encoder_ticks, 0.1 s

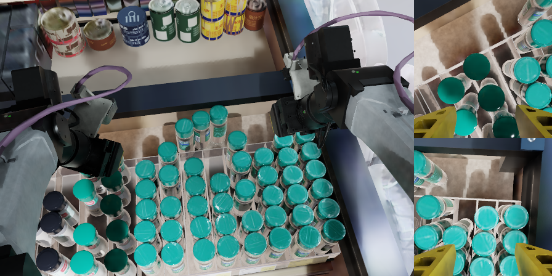R joints 0 109 87 -42 -2 -4, 459 -174 224, 43 3 -90, 8 -100 0, 50. L joints 7 110 86 -44 13 30, 446 197 208, 37 -18 -91, -43 -90 0, 50. Camera 106 43 801, 50 -7 -86, -14 -99 0
2046,3292,3038,1567,2028,1999,50,2125,3303,3024,1544,2193,2387,50

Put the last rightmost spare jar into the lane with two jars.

2042,3295,3025,1565,2019,1992,50,2125,3303,3024,1544,2193,2387,49
